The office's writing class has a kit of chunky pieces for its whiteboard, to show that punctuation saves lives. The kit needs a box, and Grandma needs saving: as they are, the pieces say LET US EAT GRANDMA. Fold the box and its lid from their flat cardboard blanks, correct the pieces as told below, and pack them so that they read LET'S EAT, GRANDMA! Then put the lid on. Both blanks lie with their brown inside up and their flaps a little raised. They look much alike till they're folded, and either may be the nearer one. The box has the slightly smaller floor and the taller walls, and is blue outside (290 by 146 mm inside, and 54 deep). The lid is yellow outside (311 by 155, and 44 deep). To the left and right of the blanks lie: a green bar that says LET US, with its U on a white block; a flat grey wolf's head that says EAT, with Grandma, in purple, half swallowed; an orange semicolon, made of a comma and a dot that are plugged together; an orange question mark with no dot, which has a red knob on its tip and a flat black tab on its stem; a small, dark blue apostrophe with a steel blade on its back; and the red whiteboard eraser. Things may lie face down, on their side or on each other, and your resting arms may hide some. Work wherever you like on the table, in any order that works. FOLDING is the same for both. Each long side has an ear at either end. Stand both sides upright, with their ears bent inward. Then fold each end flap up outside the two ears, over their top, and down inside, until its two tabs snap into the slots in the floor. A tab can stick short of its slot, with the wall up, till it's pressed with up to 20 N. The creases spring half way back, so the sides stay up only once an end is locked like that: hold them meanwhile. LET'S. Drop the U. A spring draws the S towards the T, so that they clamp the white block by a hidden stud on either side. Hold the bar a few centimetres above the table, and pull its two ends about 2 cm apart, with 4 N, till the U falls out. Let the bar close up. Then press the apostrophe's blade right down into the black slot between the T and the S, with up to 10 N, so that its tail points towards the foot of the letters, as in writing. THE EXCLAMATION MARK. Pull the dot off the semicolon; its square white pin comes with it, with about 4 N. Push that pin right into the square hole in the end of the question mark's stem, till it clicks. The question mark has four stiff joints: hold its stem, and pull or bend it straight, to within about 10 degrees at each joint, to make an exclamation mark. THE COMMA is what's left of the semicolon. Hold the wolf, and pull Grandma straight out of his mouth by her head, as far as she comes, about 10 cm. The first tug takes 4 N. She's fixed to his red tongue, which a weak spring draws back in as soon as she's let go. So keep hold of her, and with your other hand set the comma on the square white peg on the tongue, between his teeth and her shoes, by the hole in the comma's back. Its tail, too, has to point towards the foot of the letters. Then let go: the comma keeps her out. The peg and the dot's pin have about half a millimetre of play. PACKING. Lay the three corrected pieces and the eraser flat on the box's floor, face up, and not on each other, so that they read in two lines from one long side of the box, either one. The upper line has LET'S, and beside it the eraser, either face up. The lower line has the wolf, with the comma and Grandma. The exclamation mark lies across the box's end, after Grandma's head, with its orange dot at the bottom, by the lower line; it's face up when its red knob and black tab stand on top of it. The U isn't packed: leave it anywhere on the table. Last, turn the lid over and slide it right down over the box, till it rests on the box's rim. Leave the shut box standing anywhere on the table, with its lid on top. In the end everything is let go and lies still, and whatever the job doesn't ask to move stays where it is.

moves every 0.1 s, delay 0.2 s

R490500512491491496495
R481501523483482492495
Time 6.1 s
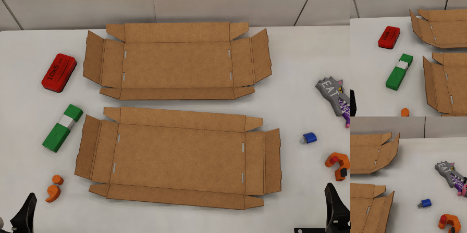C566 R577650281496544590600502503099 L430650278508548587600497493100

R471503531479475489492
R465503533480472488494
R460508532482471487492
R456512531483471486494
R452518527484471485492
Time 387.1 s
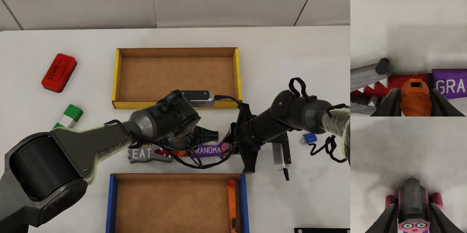C566 R532711318457590498498497400024 L505708318499600507600501501023

L501498505
L502497505
L502497505
L502497505
L502496505
L502496505
L501497504
L501497504
L502497504
L501497504
L501497504
L501497504
L501497504
L501497504
L502497503
L501498502
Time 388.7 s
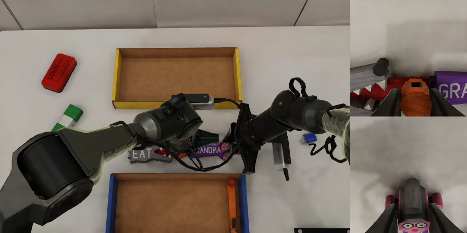C566 R532711318457590498498497400024 L505709319499600507600501500023

L501498501
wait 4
L501502500501498500490
L501505499500496500490
L501506499500496500490
L500508498
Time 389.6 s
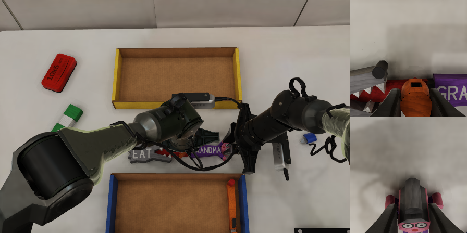C566 R532711318457590498498497400024 L505709319499600508600501503023

L499509498
L499510498
L499512498
L499512498
L499512499
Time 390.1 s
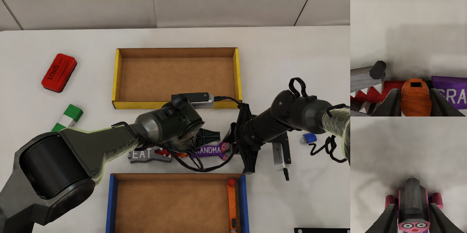C566 R532711318457590498498497400024 L506709319499600509600501504023

L499512498
L499511498
L499512499
L499512498
L499512498
L499512498
L499512498
L499511499
L499511499
L498511499
L499511499
L498503499
L498495499
L498496499
L498497499
L498497498
L498497499
L498497499
L498497499
L498497499
L498497499
L498497499
L499497499
L499497499
L499498499
L499498499
L499498499
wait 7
L499501499
L498501498
L499501498
hold
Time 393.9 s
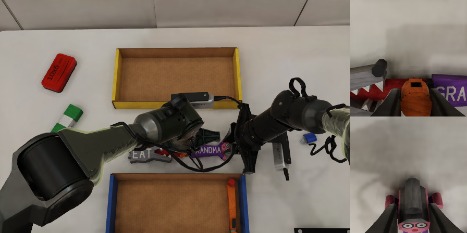C566 R532711318457590498498497400024 L505709319499600508600501504023

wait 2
L501503500
L502506500
L501505500
L502507500
L502510500
L501512500
L501513500
L501511500
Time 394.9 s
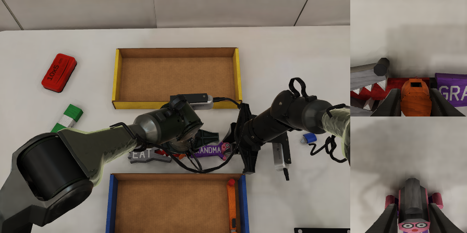C566 R532711318457590498498497400024 L505710318499600508600501504023

L500509499
L500508499
L500507499
L500507499
L500506499
L500506499
L500506499
L500506499
L500507499
L500506499
L500504499
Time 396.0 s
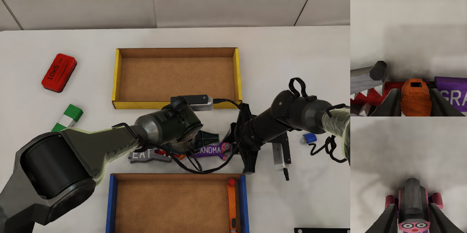C566 R532711318457590498498497400024 L505712319499600508600501504023

L500504499
L500504499
L500504499
L500504499
L500504499
L500504499
L500504499
L500503499
L500503499
L500503499
L500503499
L500503499
L500503499
L500503499
L500503499
L500503499
L500502499500501500514
L500501500500501500508
L500501500500501500505
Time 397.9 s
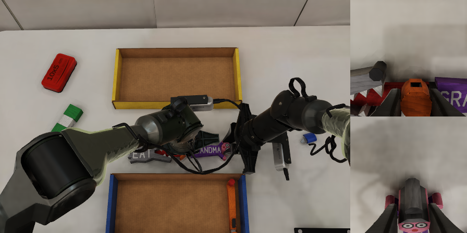C566 R532711318458591498499498400024 L505712318499600508600501504028

L500496501
R498500500 L499483501
R495500500 L499471501
R493500500 L499460501
R492500500 L501449502
R494500501501500500517 L502457503
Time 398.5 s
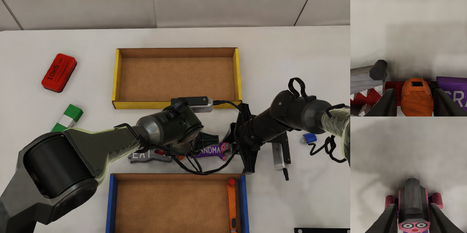C566 R531711318458591498498497400024 L505711318497600507600503504031

R497500501501500500517 L502470502
R499500501501500500514 L501480502
L502483502
R505487502 L502483502
R510477502 L502483502
